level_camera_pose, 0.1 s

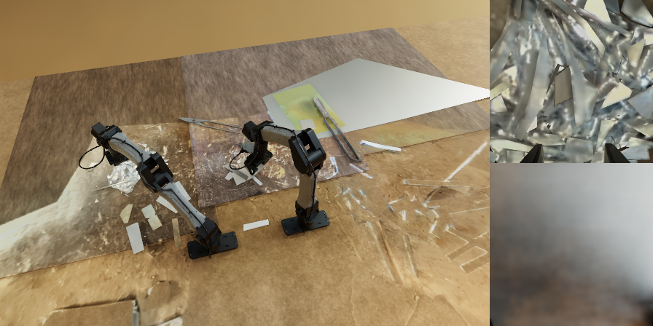R 61 1059 775, -6 100 -3, 66 7 75, 78. L -548 1028 788, -17 95 25, 84 0 54, 30. Camera 1130, 0 80 60, 100 0 0
R515765444494600497566507575078 L363757447483595525584500554030

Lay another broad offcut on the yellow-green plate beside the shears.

R515759446492600505566502575073 L363756447482595526584501555031
